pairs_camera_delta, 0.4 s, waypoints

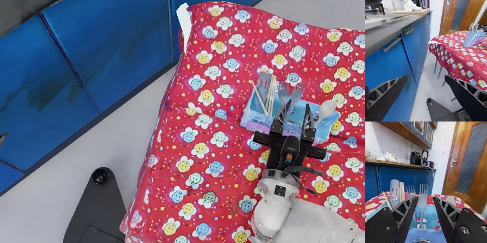R 245 -26 864, 29 -89 35, 95 25 -18, 36. L -403 4 831, 55 -41 73, 74 64 -20, 82. Camera 950, 0 -31 -95

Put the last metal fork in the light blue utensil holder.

R: position x=-28 y=+48 z=-75 rotation rx=-18.6 ry=-7.0 rz=+2.4 grip=+1
